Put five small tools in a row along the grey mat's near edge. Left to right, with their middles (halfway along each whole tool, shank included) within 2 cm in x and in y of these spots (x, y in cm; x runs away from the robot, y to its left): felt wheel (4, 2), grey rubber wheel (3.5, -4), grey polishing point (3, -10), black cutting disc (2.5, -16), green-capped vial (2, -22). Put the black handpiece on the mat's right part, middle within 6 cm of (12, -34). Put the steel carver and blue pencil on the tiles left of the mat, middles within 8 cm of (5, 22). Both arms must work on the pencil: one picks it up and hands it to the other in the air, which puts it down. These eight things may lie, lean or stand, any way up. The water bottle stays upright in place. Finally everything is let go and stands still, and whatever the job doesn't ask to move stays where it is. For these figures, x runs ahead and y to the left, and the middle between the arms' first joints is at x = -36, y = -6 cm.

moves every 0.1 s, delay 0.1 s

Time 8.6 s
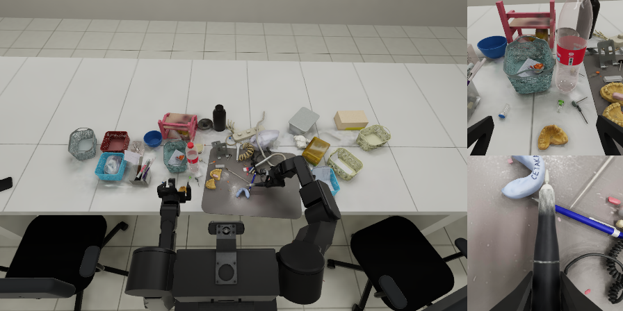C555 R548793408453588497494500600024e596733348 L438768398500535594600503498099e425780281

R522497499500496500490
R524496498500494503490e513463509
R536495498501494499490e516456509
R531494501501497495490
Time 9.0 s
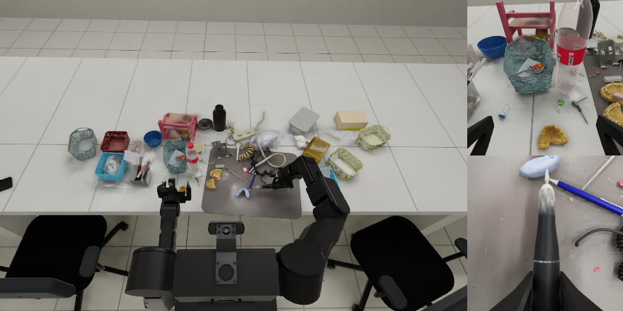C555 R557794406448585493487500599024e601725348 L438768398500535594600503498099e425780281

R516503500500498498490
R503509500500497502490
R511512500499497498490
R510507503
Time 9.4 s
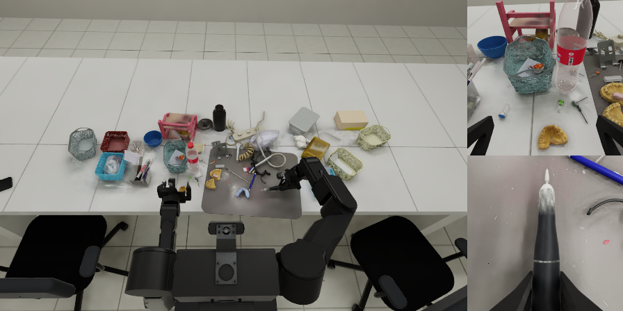C555 R564797404449586490482500598024e603718349 L438768398500535594600503498099e425780281

R510504506
R504503506e495491508
R502504505e494492508
R503504505
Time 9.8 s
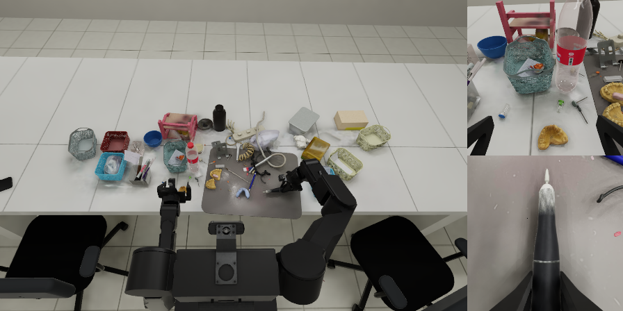C555 R566799404449586490482501598024e602717351 L438768398500535594600503498099e425780281

R503505506
R501505506
R500503505
R500502504
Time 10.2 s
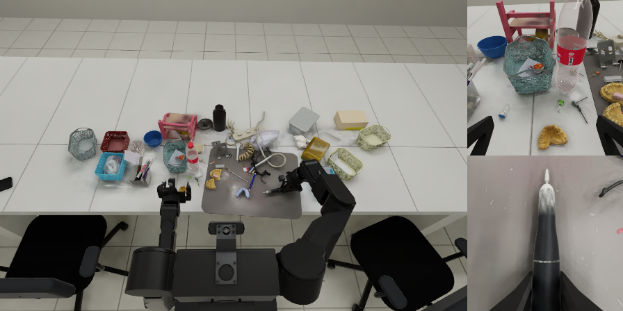C555 R567801404450586491482500598024e601717352 L438768398500535594600503498099e425780281

R501500504
R501500504
R501500504
R501500503
R500499503
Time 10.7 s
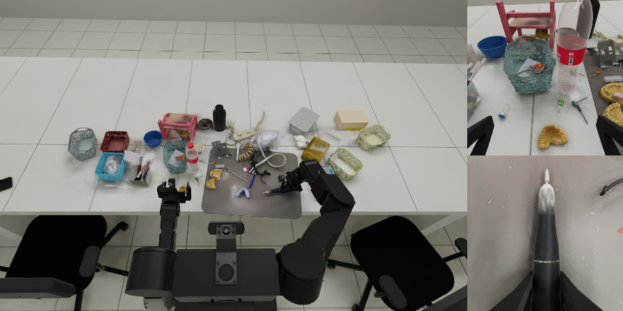C555 R567801405450586491483501599024e601717352 L438768398500535594600503498099e425780281

R500499503
R500499503
R500499502
hold
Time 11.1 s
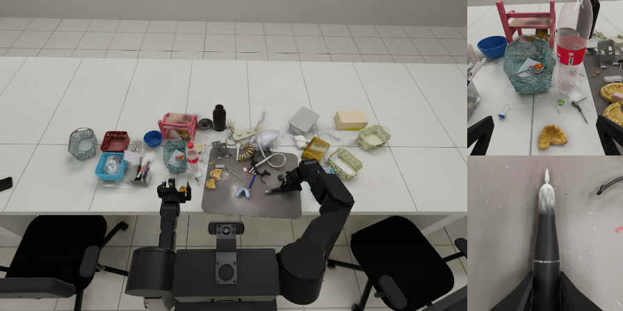C555 R567801405450586491483501599024e600717353 L438768398500535594600503498099e425780281

hold
R500499500501499500522 L502507507495503500460
R500499500501499500522 L505514514489506500460
R501499500500500500521 L504516521487508501460
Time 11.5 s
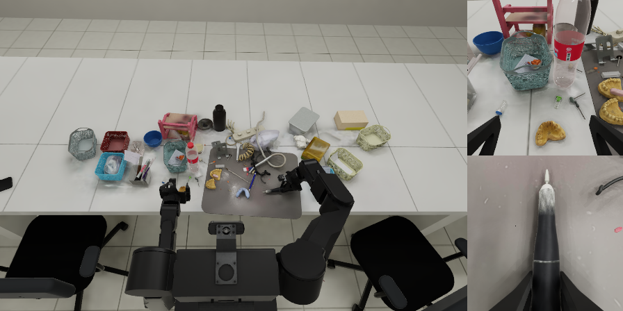C555 R567801406450586491483500599033e600716353 L439771398503540592600502496075e425780283

R500501498 L503516525487509502464
R500502498 L501520523485509503479
R501502498 L502522522485509503493
R500489497 L500520523486509504500
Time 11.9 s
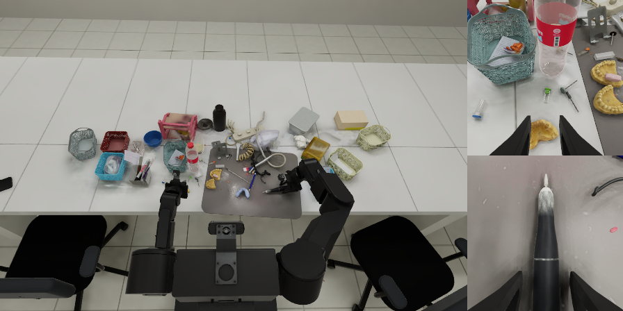C555 R567801406450586492483500599045e601716352 L443777406514557581598500483027e421778295

R499477496 L499521522485509505500
R496468493 L499521520487508505500
R496469491503499502500e522487484 L498519517489506504500
R495476487502499503500e519488485 L497518513491504504500
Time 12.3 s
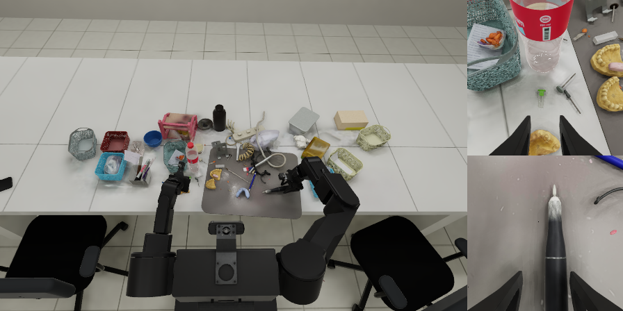C555 R565792403449586491484500599045e605714349 L446785413521573565595499470027e417774308

R500487488 L496513510494503503500
R498490490 L495510508496502502500
R496490491 L494510507497501502500
R497491491 L494510506498501502500
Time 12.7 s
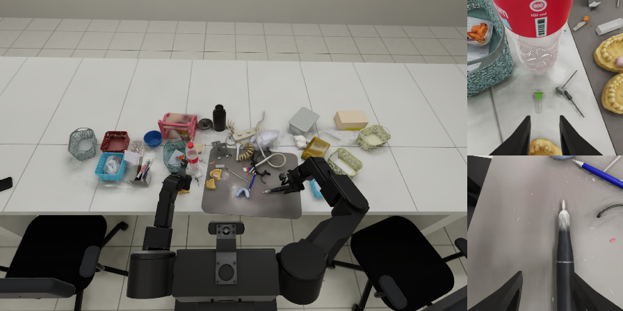C555 R565788399451587491483500598045e610711346 L447789416522576561594499467027e416773312

R499494491e507490495 L494508506
R499497490e506489497 L494506505
R504499488499498497500 L494506505498500503500
R501492495 L495506506
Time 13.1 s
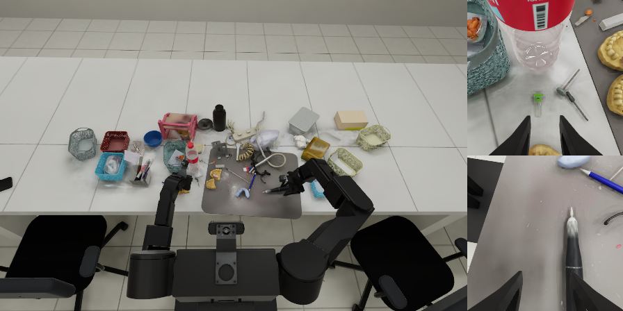C555 R565786396450586490482501598045e612709344 L447792417523577559594498466028e416772314

R498492496 L495504507
R498494497 L495503504
R500497499e502493500 L495502502
R501498500e501494501 L495500503
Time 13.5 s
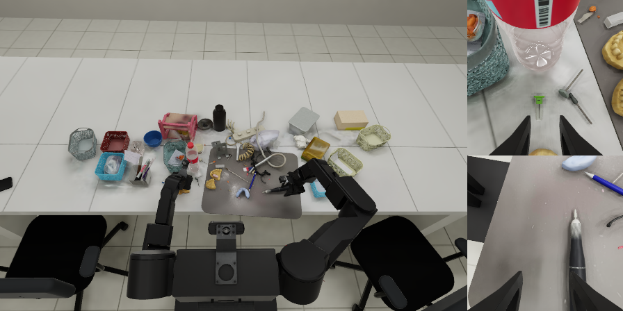C555 R564785394451587491482500598045e614708342 L447794418522578558594499466028e416772315

R502498499 L495500502
R501498499 L495500502
R501498499 L495500502
L495500502
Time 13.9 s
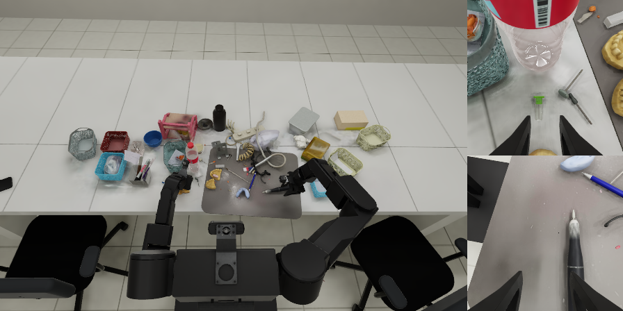C555 R564784395451587491482500598045e614707343 L447794418522578558594499466028e416772315

L496499502
L498500501
hold
hold
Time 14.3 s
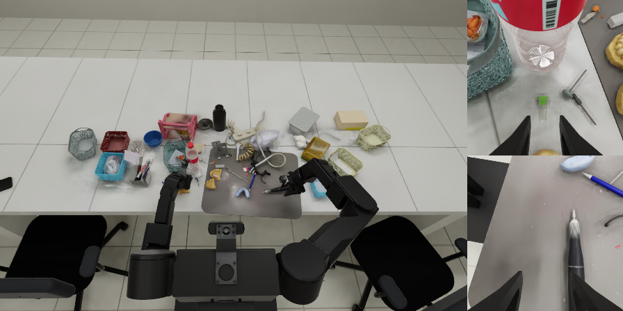C555 R564784395451586491482500598045e614707343 L446794418521579558594500466028e416771315

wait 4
L500506502500501500500
L500512504
L499512502
L499511501499501500500
L500509502
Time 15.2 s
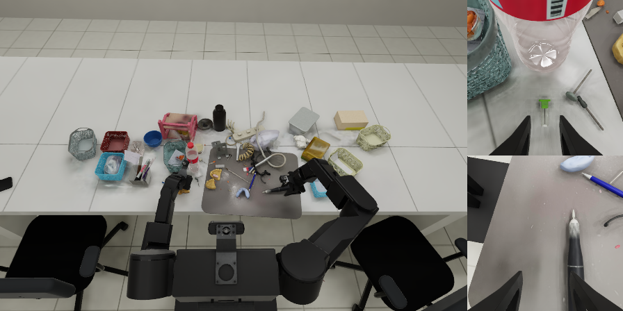C555 R565784395451586491482500598045e614707343 L446797419522578558594500465028e415771316

L499510502
L500509501
L501506501
L501506501
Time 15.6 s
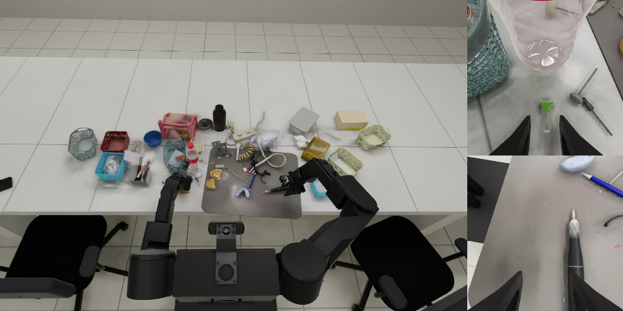C555 R565784395451586491482500598045e614707343 L445800420522578558593500464028e415771317

L502506502
L502507502
L503505501
L503502500
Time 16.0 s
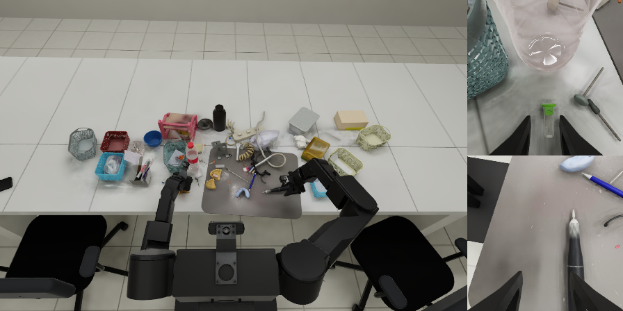C555 R565784395451586491482500598045e614707343 L445802421522578558593501464028e415770317

L503502499
L503502499
L503502499
L503502499
L503502499
L503502499
L503502499
L503502499
L503502499
L502502499
L501502499
L501502499
L501502499
L501502499
L501502499
L501502499
hold
L501501499499501500472
L501501499499501500472
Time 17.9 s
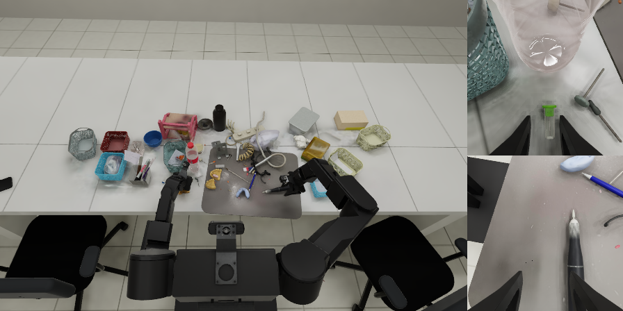C555 R565784395451586491482500598045e614707343 L446802421522578558593501463021e415770317

L498501500499499500485
L497501500500499500493
L497501500500499500493
L497501500499499500493
L497493498
L496486496
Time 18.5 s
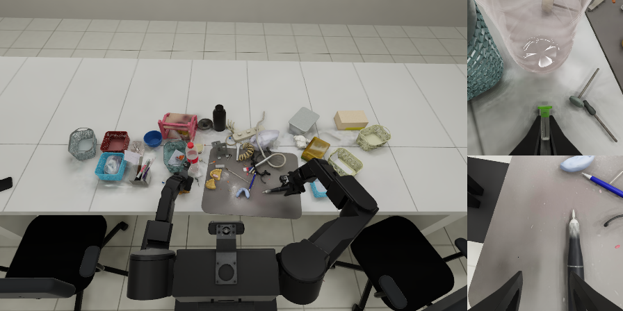C555 R565784395451586491482500598045e614707343 L446802421523579557593501462008e415770317

L495476494
L494470492503499499493
L494474496505499498493
L493484498504499499493
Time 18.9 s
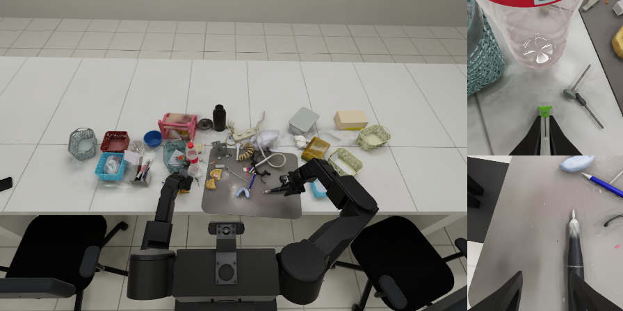C555 R565784395451586491482500598045e614707343 L446798419523580555593500463008e415770317

L492491499
L492491499
L492491499
L492491499
L493493499
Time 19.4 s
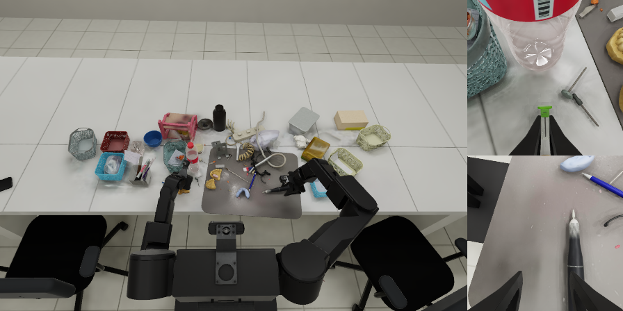C555 R565784395451586491482500598045e614707343 L446796418523579557593500463008e415771316

L494496499
L497498500
hold
hold
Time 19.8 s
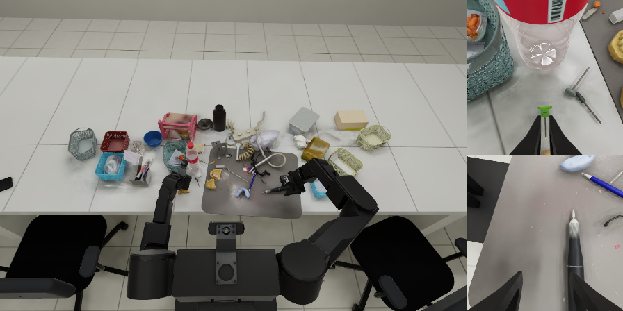C555 R565784395451586491482500598045e614707343 L445795418522579558593500463008e414771315

hold
L514498495500503500493
L528497490500506500493
L527498491501506500493
L535499489500507499493
L543498487500509499493
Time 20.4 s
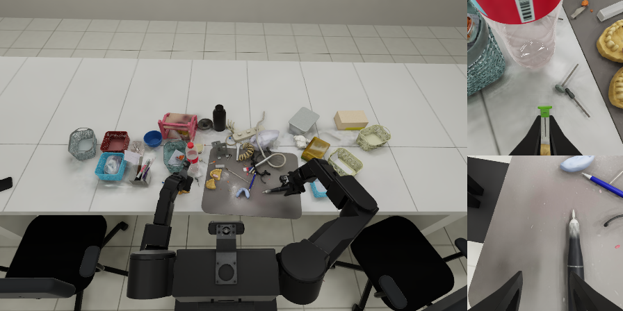C555 R565784395451586491482500598045e614707343 L447794416523579557592502460008e414771314

L551497486500510498493
L556497485500510497493
L556496484500511497493
L555496483500511498493
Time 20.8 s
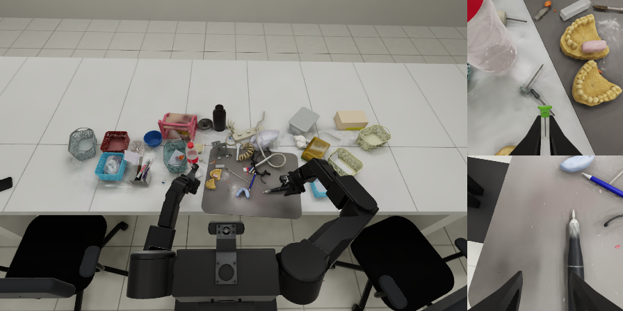C555 R565784395451586491482500598045e614707343 L461793410529579553587502450008e418773313

L555495484501511498493
L556495483501511498493
L554496483500510498493
L554496483500510498493
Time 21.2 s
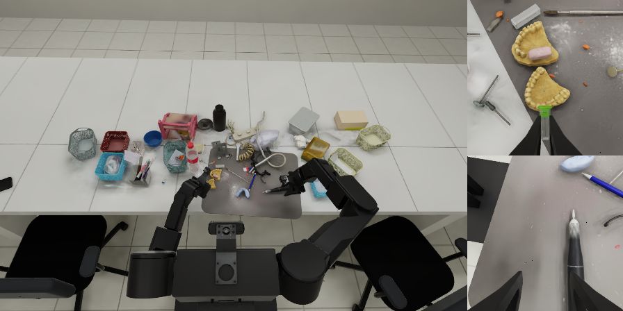C555 R565784395451586491482500598045e614707343 L474792405535579550580502441008e422774313

L554496483500511498493
L554495482500511497493
L554496482500511497493
L554496481500511498493
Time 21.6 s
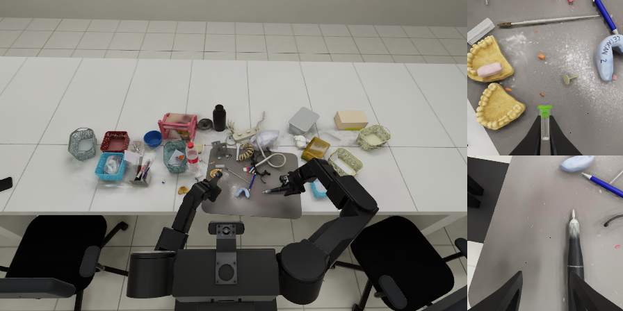C555 R565784395451586491482500598045e614707343 L486791400540579546574502433008e427775314

L554496481500510498493
L554496481500510498493
L554497480500511498493e520500508
L554497481500511498493e519499510
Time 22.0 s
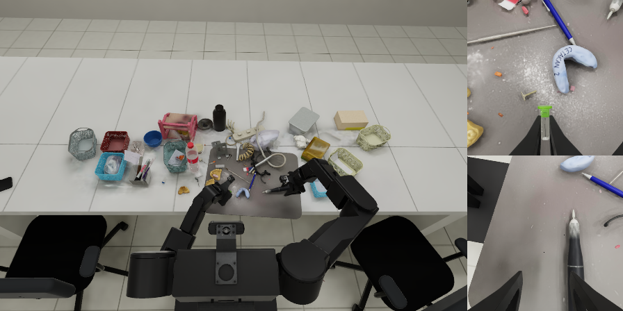C555 R565784395451586491482500598045e614707343 L500791394544580541566502425008e433776315

L552498482500511498493
L553496484500511497493
L553499485500511498493
L551502486500510499493
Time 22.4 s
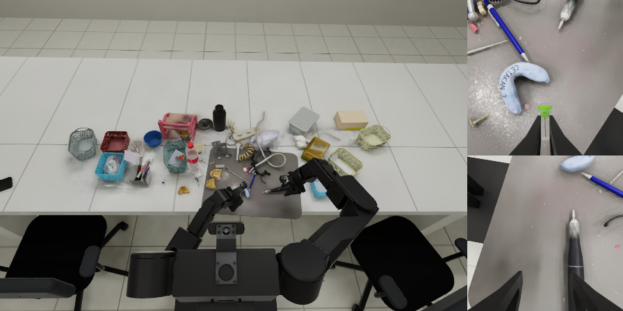C555 R565784395451586491482500598045e614707343 L516793386551579534555501416008e437776317

L548501488500509499493e520494518
L545500490500509499493e517493520
L532497495501507500493
L526501497501504499493
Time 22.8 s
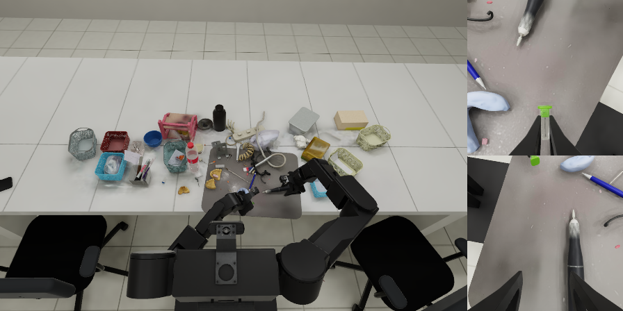C555 R565784395451586491482500598045e614707343 L526795382553579529548500412008e441775319

L527503495501505498493
L527505494500505499493e510494513
L525504495500504500493e509494515
L521501497501505501493
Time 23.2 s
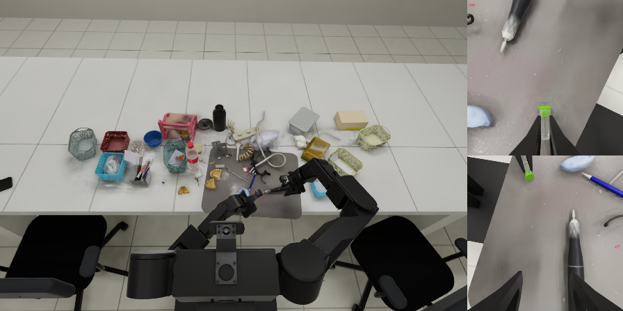C555 R565784395451586491482500598045e614707343 L532798379555579527544500410008e442774321

L513503501
L512504501
L512505501
L512505501e503494512
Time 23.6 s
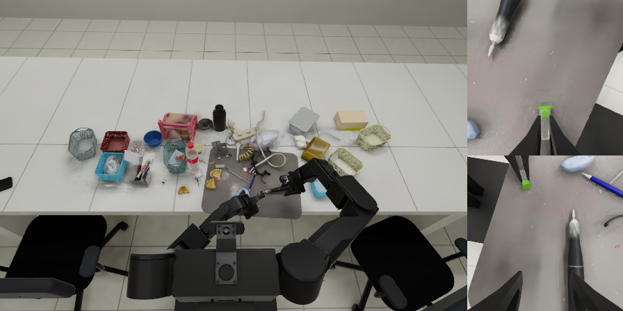C555 R565784395451586491482500598045e614707343 L533800380556579527544500410008e442774322

L512503501e502493514
L510499501501503501493
L504500504
L503501503
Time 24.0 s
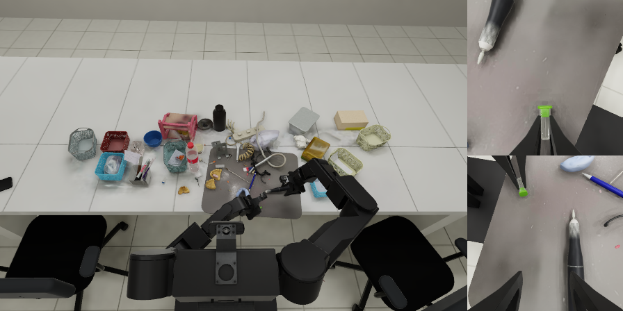C555 R565784395451586491482500598045e614707343 L536801379557578526543499409008e443773325

L503501503
L503501503
L503499503
L503499501
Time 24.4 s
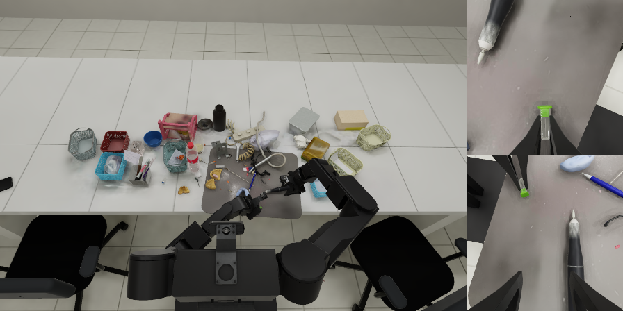C555 R565784395451586491482500598045e614707343 L536801379556579526542500409008e443772325

L503499500
L503499500
L503498500
L502498500
